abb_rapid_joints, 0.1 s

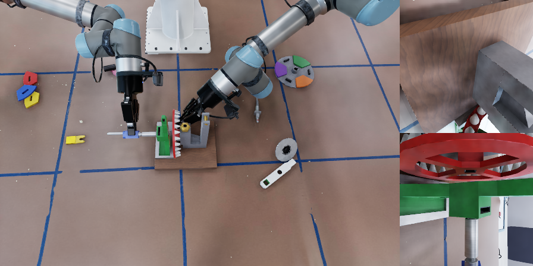R joints 16 -65 95 -62 42 -16, 513 -154 102, 86 -2 -50, 50 -2 86, 23. L joints -24 -127 -67 -173 -89 -155, 473 -11 57, 40 -72 -57, 81 -2 59, 17. Camera 863 -5 804, -43 7 -90, 7 100 4
T_ROB_R: MoveAbsJ [16.5,-64.9,94.6,-61.8,41.9,-15.7], vmax, fine, tool0;
T_ROB_R: g_MoveTo 22.8;
T_ROB_L: MoveAbsJ [-24.3,-127.3,-67.3,-172.8,-89.2,-154.6], vmax, fine, tool0;
T_ROB_L: g_MoveTo 17.4;

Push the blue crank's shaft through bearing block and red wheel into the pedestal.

T_ROB_R: MoveAbsJ [16.3,-64.3,94.4,-62.2,41.7,-15.5], vmax, fine, tool0;
T_ROB_R: g_MoveTo 0.5;
T_ROB_L: g_MoveTo 0.0;
